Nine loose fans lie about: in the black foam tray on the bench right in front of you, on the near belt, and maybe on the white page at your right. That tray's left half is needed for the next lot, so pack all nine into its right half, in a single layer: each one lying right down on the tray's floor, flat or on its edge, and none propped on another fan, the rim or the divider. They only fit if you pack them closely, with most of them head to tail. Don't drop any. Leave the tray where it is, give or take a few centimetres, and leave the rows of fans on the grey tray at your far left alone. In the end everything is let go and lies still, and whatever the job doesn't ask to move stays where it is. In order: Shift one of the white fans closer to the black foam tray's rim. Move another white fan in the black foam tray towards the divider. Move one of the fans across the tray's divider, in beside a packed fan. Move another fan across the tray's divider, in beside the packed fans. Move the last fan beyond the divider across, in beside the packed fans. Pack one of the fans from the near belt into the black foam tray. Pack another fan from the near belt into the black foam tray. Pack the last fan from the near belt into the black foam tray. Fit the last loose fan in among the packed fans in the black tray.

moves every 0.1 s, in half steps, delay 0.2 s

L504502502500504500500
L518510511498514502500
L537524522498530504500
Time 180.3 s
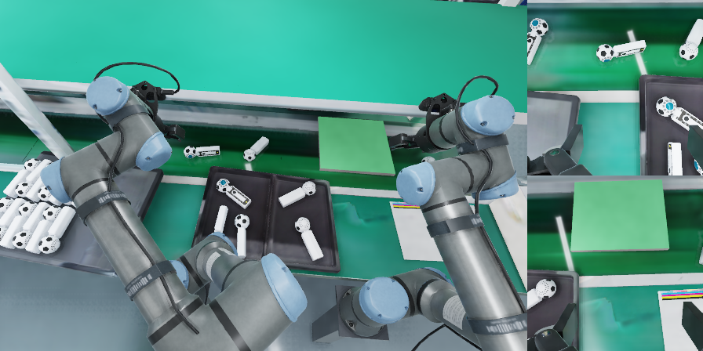C555 R609655390503587548600501492087 L428659399504589545600499493087

L561538531496546508500
L583550536496560510500
L606562539493574512500
L628574538493586514500
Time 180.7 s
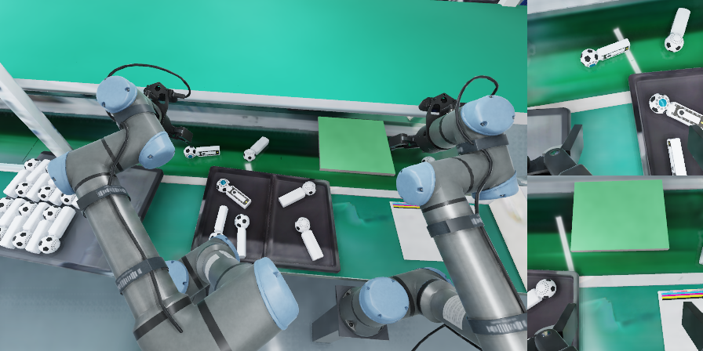C555 R609655390503587548600501492087 L436663403510590543596502473087

L651586529495594514500
L671594516497602514500
L688602496497608514500
L699608475499612514500
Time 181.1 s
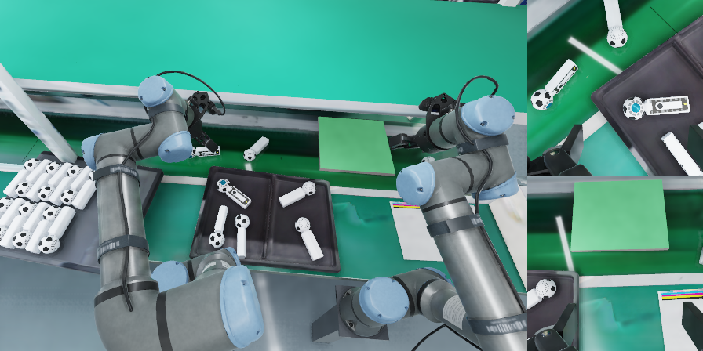C555 R609655390503587548600501492087 L460677410522593530568508427087

L704616451499614514500
L701618427502614510500
L694618404502612510500
L679614384502608508500
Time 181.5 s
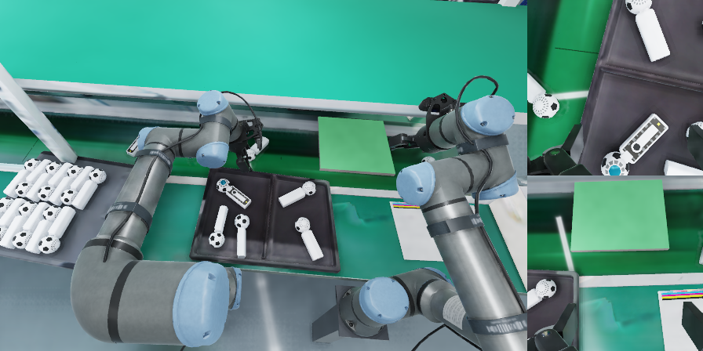C555 R609655390503587548600501492087 L496697404529595511503511401087

L662610369502602506500
L638602364500596504500
L614594367500586502500
L592580376500574502500
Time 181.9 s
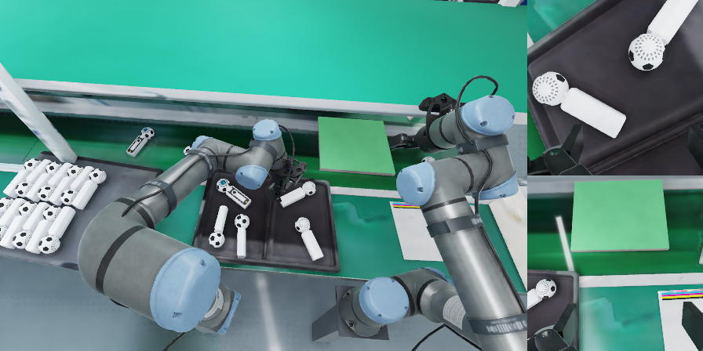C555 R609655390503587548600501492087 L528717383526596493439510421087

L569566393500560502500
L546550418500544502500
L526532449500528502500
L511514476500512500500
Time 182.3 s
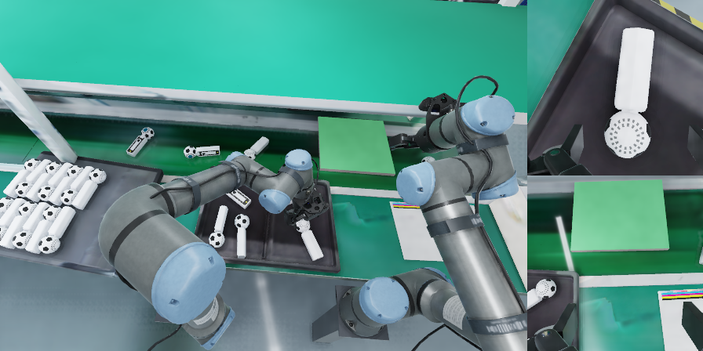C555 R609655390503587548600501492087 L544731362519597482411509456087

L502504494
hold
hold
hold
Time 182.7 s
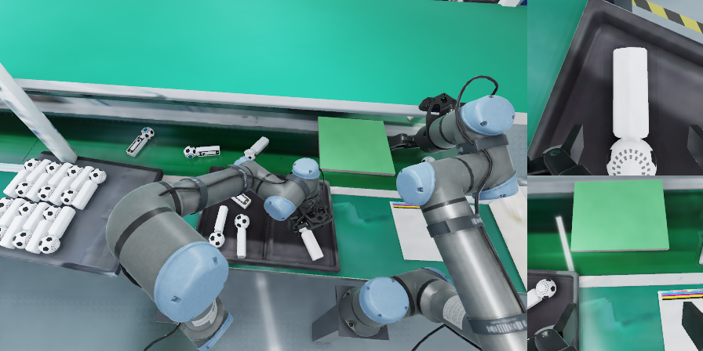C555 R609655390503587548600501492087 L546734357517597480407509464087

hold
L502510500500500504481
L502520500500498508481
L502518500500500508482
L502518500500500506500
L502518500498500506500
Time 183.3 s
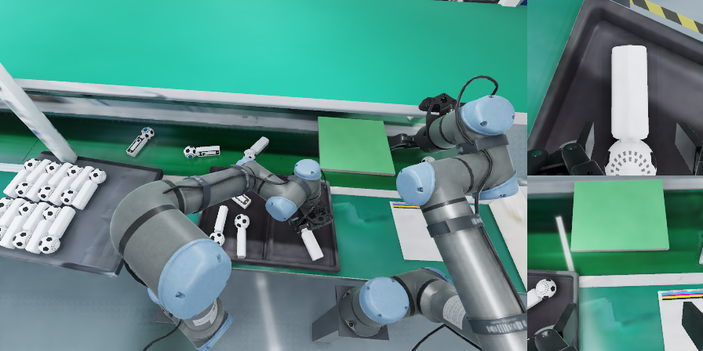C555 R609655390503587548600501492087 L546736357514597480407506463070

L502520500498500508500
L502516500498500506500
L502516500500500506500
L502518500
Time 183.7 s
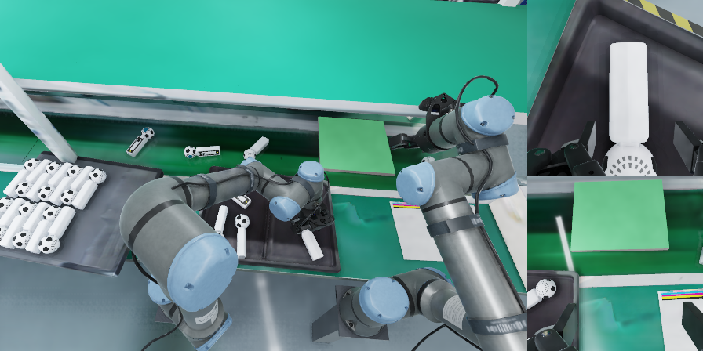C555 R609655390503587548600501492087 L546739357511597479407502463069

L502516500
L502514500
L500514498
L500514498
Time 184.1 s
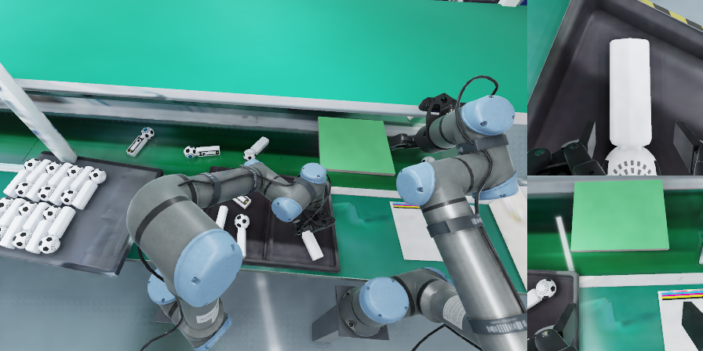C555 R609655390503587548600501492087 L547742357509597479407500463069

L500512498
L500512498
L500510500
L500510500
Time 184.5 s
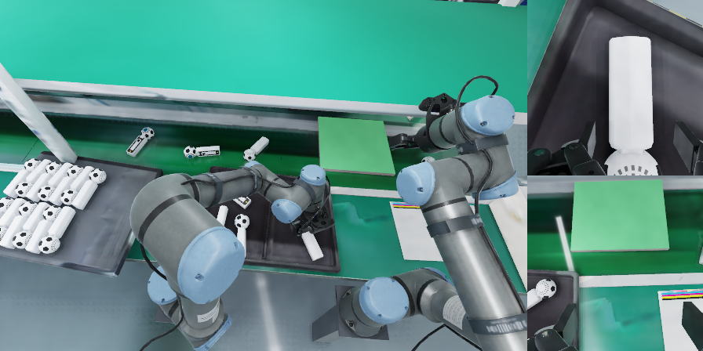C555 R609655390503587548600501492087 L547744357509597479407500463069

L500508498
L498508498
L500506498
L500508500
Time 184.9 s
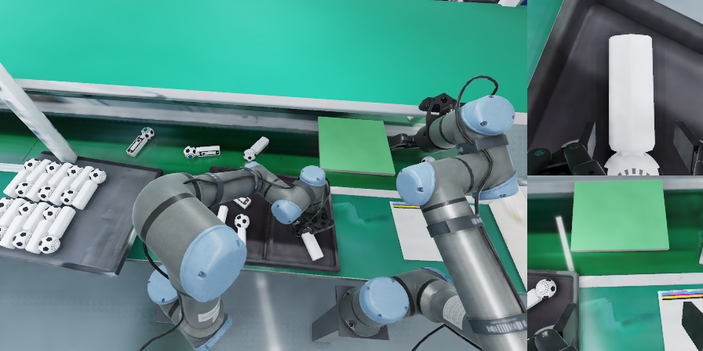C555 R609655390503587548600501492087 L547745357509597479407500463069

L500508500
L500508500
L500506498
L500506498
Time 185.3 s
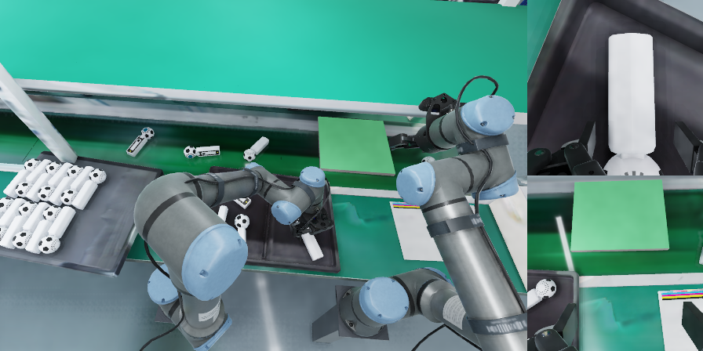C555 R609655390503587548600501492087 L547746357509597479407500463069

L500506498
L500508500
L500508500
L500506498
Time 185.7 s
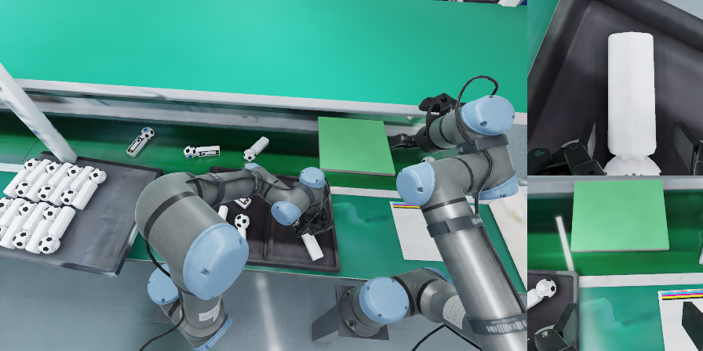C555 R609655390503587548600501492087 L547747357509597479407500463069

L498504498
hold
hold
hold
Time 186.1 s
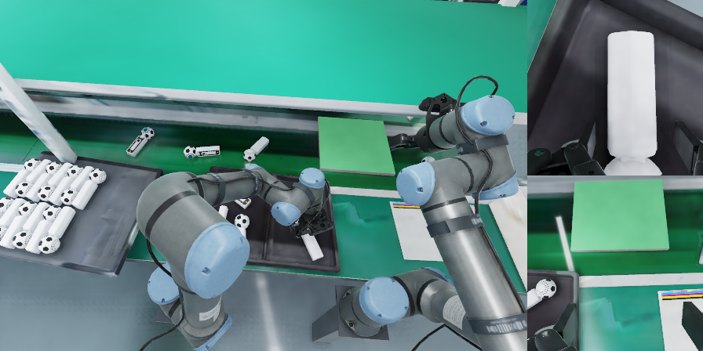C555 R609655390503587548600501492087 L547748357509597479407500463069

hold
L500500500500500500460
L500500500500500500460
L500500500500500500460
L500500500500500500460
L500500500500500500460
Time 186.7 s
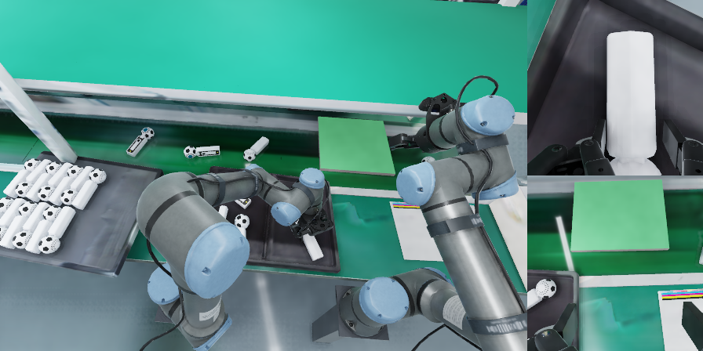C555 R609655390503587548600501492087 L547748357509597479407500463047

L500500500500500500460
L500482500500500500460
L500466500
L502450500500492500490
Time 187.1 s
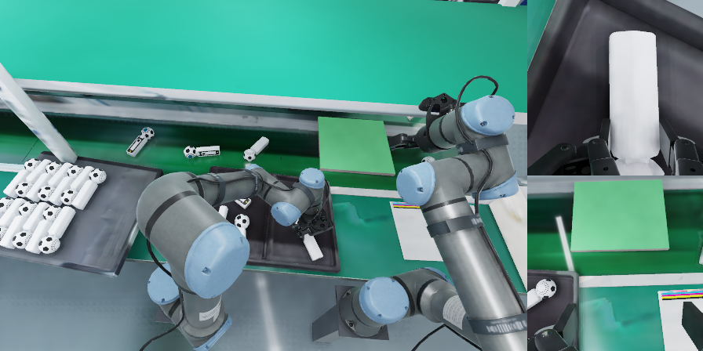C555 R609655390503587548600501492087 L546748357508597479407500463042

L502450500500484500490
L502462498500470500490
L500476496500462498490
L500488494500456498490
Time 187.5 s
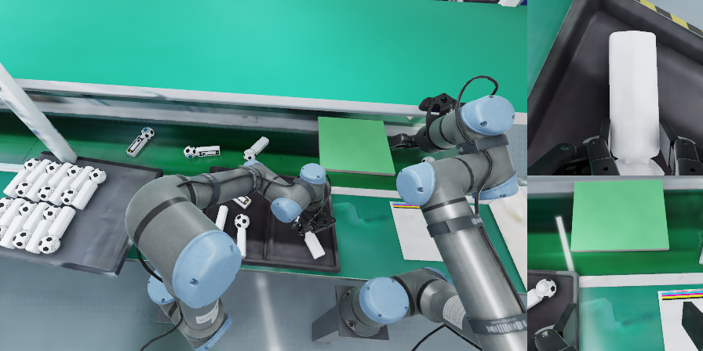C555 R609655390503587548600501492087 L546741357509597479410500457042

L498488492498456498490
L498488490498456500490
L499486488500456498490
L499486488500456498490
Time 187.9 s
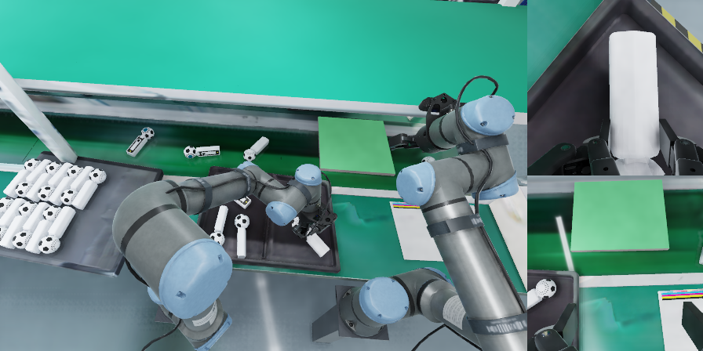C555 R609655390503587548600501492087 L546738355516597482427499432042

L499486486500456498490
L499488486498456500490
L499488484500456500490
L497486484500456500490
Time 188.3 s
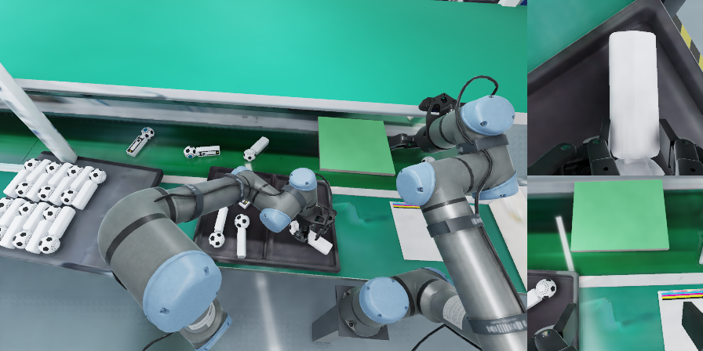C555 R609655390503587548600501492087 L546736353520597487445500416042

L497486484500456498490
L497486484498456498490
L497488484500456498490
L497490488500472500490
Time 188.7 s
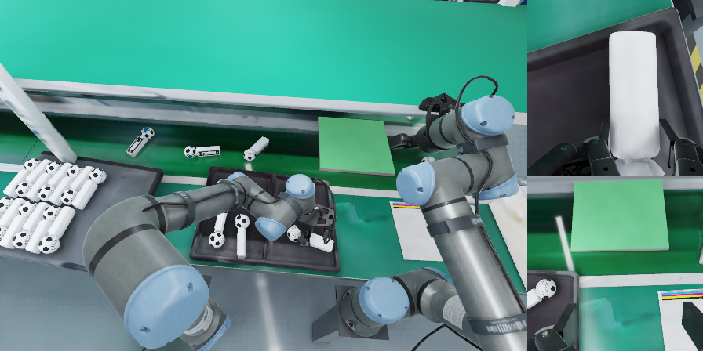C555 R609655390503587548600501492087 L545734350524597493474499403042

L498494496500488500490
hold
L502496502
hold
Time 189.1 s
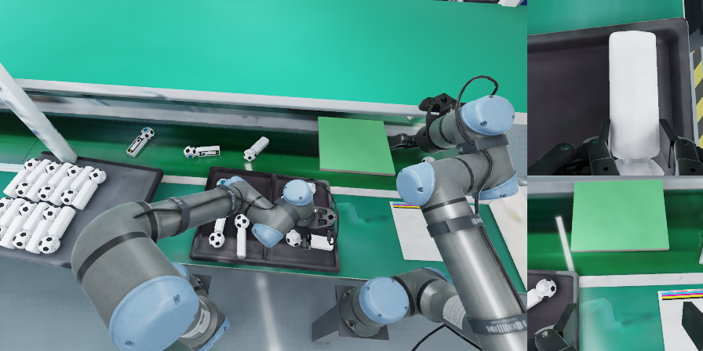C555 R609655390503587548600501492087 L545733348524597495486499401042

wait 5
L498508492
L497516482
L495522474502502500490
L495524474
L497516484
L497516486
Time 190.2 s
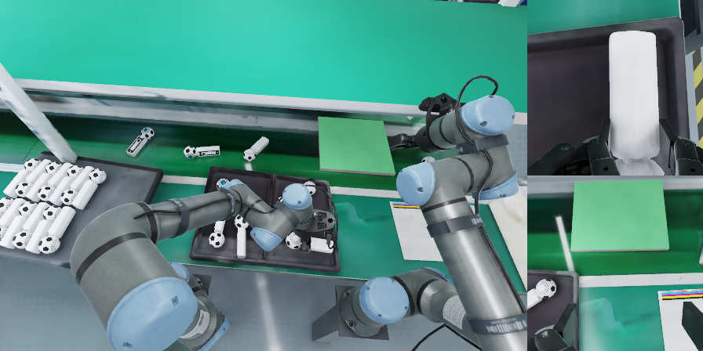C555 R609655390503587548600501492087 L544735345525597496486500401042

L497518484
L497518484
L497518486
L496518490
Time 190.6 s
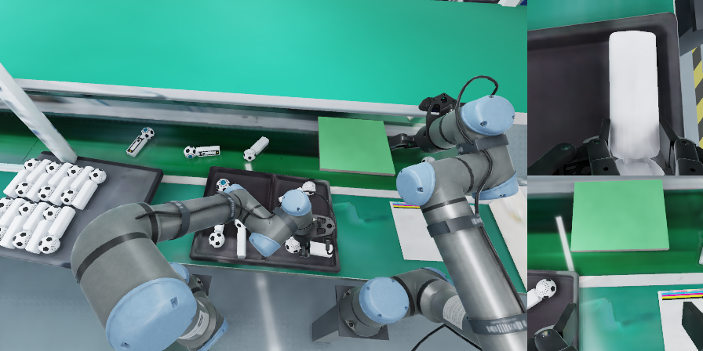C555 R609655390503587548600501492087 L544737343525597496486500401042

L497522488
L498514492
L498514494
L498514498
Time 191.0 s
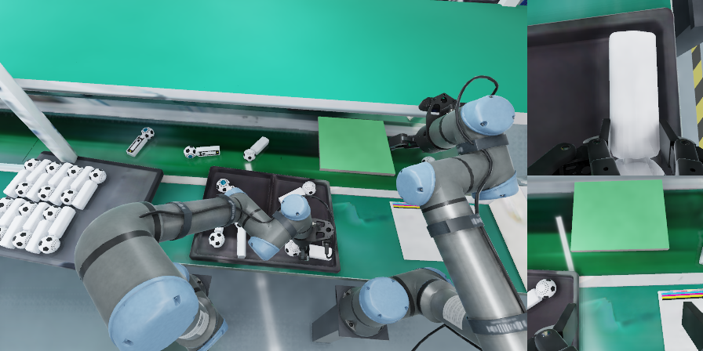C555 R609655390503587548600501492087 L544740341525597496486500401042

L498518498
L498512498
L498512498
L498512498
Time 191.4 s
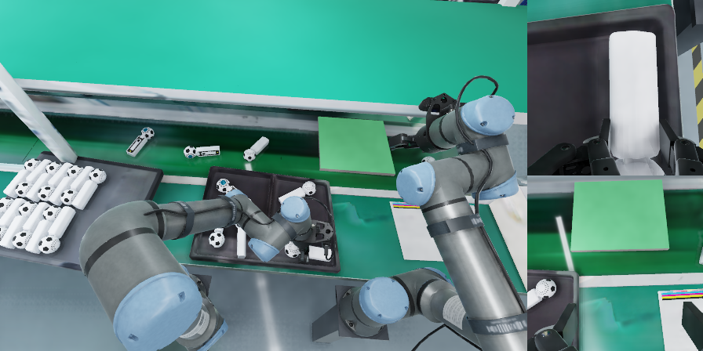C555 R609655390503587548600501492087 L544742341525597496486500401042

L498514498
L498510498
L498510498
L498510498
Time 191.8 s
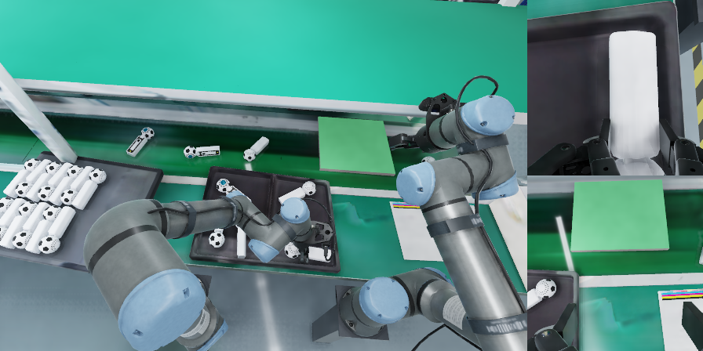C555 R609655390503587548600501492087 L544744341525597496486500401042

L498510498
L498510498
L498510496
L498510496
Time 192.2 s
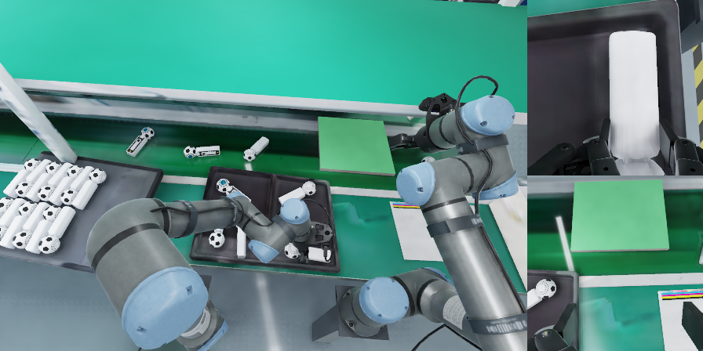C555 R609655390503587548600501492087 L544745341525597496486500401042

L498508496
L498508498
L498508496
L498508496
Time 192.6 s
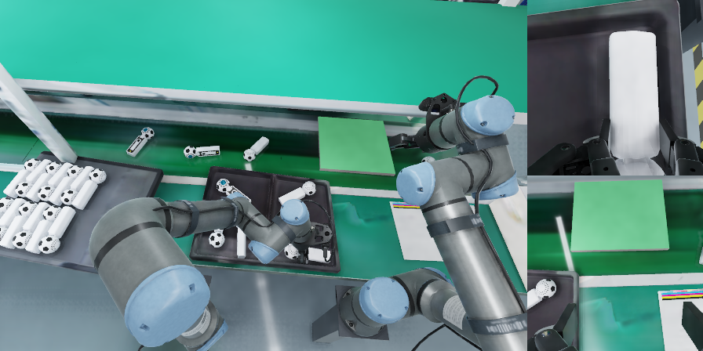C555 R609655390503587548600501492087 L544746341525597496486500401042

L496508494
L496508496
L498510494
L498508496
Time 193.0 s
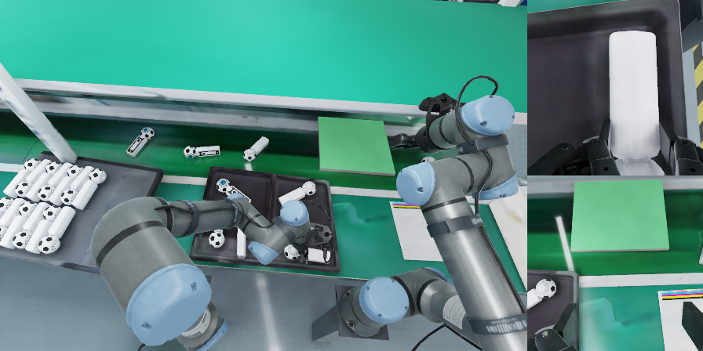C555 R609655390503587548600501492087 L544747341525597496486500401042

L498506496
L498504498
L498504498
L498504498
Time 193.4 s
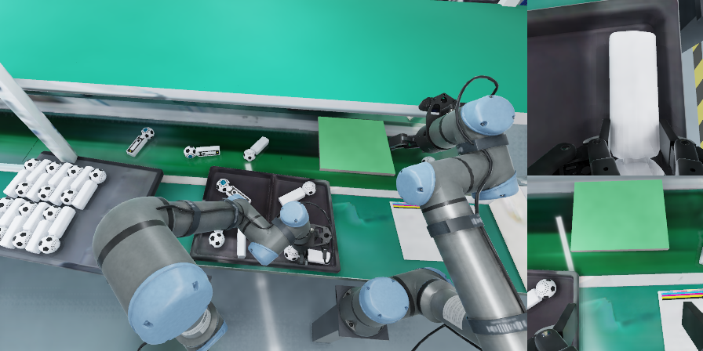C555 R609655390503587548600501492087 L544747340525597496486500401042

hold
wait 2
L500500500500502500514
L500500500500502500506
L500500500500502500506
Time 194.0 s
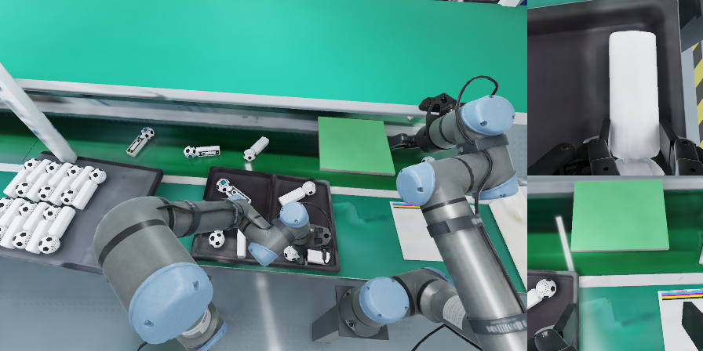C555 R609655390503587548600501492087 L543748340525597496485500401042

hold
L500488500
L500478500
L504464510500494502500
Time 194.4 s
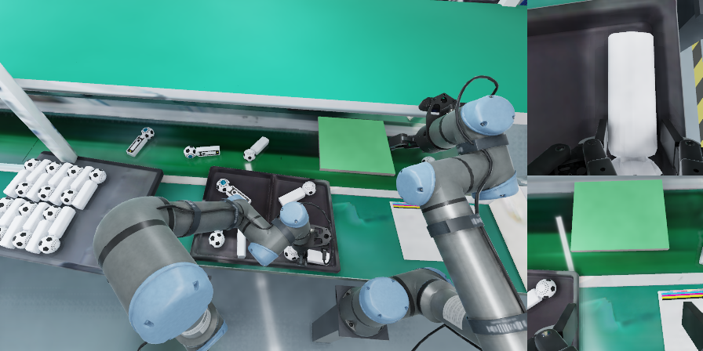C555 R609655390503587548600501492087 L543748340524597496485500401048

L505460518498490504500
L508456540498484506500
L510454556496482508500
L508470544498486504500
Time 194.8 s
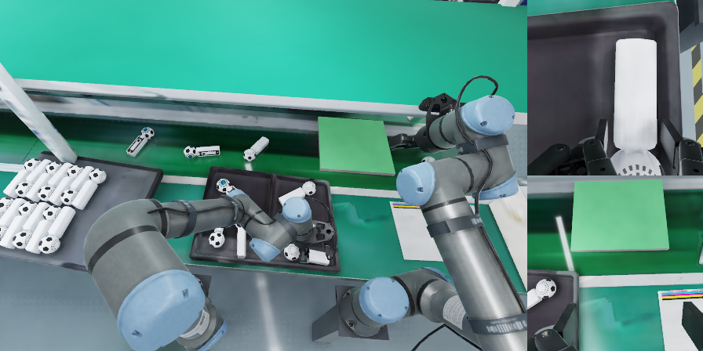C555 R609655390503587548600501492087 L544742342523597496489498401048

L503488520498494502500
hold
hold
hold
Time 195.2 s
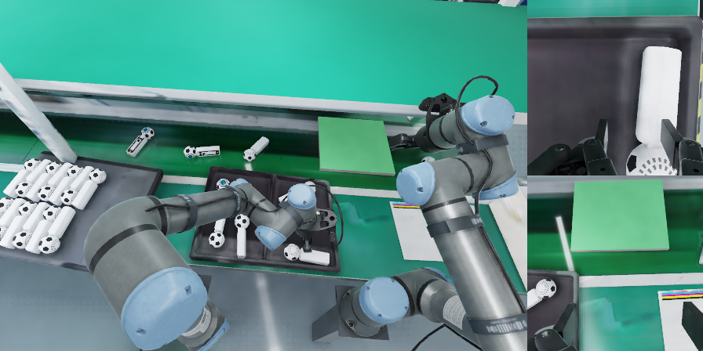C555 R609655390503587548600501492087 L545738348521598496496497400048

hold
L509492570504482500500
L514482729510442498500
L511484713510446498500
L482486779512428497500
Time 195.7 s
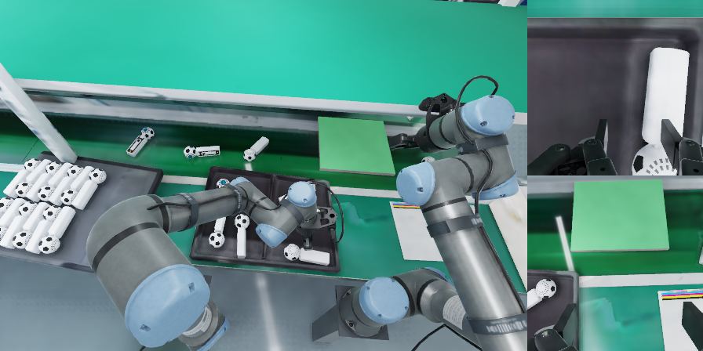C555 R609655390503587548600501492087 L546736362521598501508499400048

L464492729510440496500
L467492697510450496500
L488500550502488500500
hold
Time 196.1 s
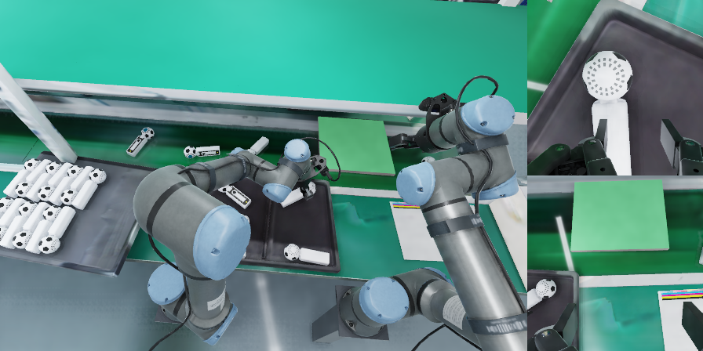C555 R609655390503587548600501492087 L543734403520597515543504410048

hold
hold
hold
L502512500498500500520
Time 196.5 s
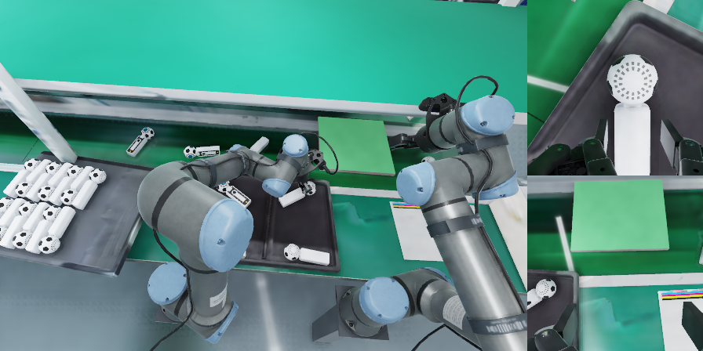C555 R609655390503587548600501492087 L542734406520597515546505411048

L502522500496500500520
L502520500496500500519
L500516502496500500507
L500518502494500500500
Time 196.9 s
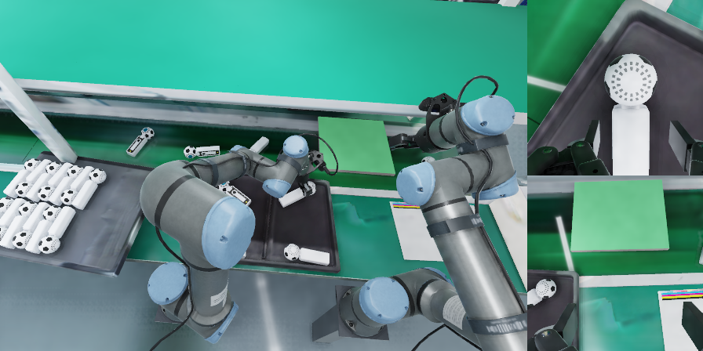C555 R609655390503587548600501492087 L543736406520597514546504411065

L500518502
L498518502
L498516502
L498518500
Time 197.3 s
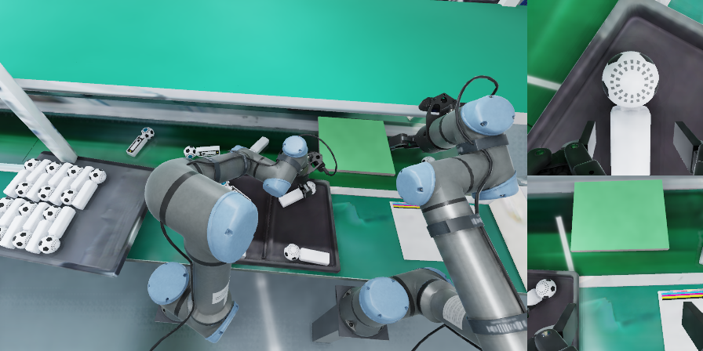C555 R609655390503587548600501492087 L543739406520597511545501411068

L500516500
L498514498
L498514500
L498512498
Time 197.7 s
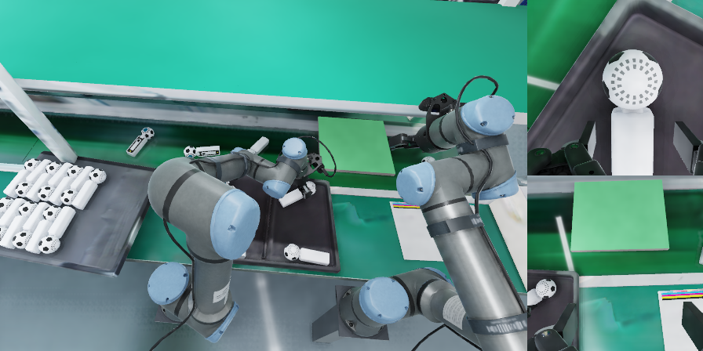C555 R609655390503587548600501492087 L543742406520597511545501411068

L500512500
L500510498
L500510500
L498508498
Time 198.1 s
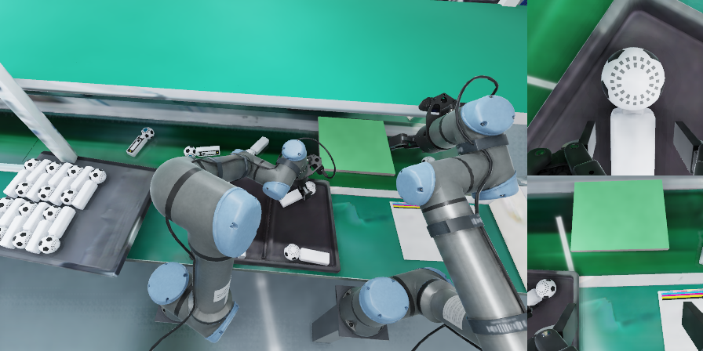C555 R609655390503587548600501492087 L543744406520597511545501411068

L498508498
L498508498
L500508500
L500508500
